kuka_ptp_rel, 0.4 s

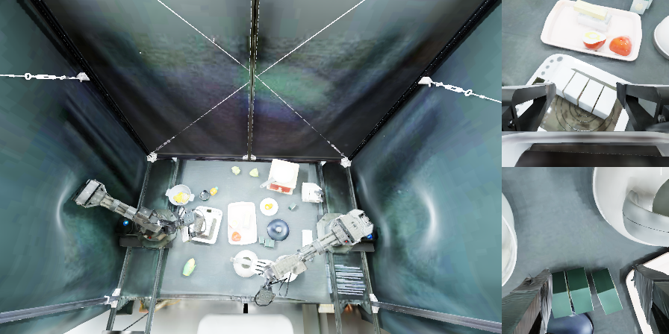R joints 27 11 0 -6 74 -46, -178 -83 154, 5 11 -99, 24 96 12, 40. L joints -21 -45 71 55 33 -79, 9 225 114, 20 -72 -67, -96 -29 3, 65. Camera -218 7 1238, 44 -1 -90, 2 -100 2

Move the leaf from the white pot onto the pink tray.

R: PTP_REL {A1 1.56, A2 -2.61, A3 8.01, A4 2.05, A5 -0.27, A6 -8.73}
R: GRIP(39.9)
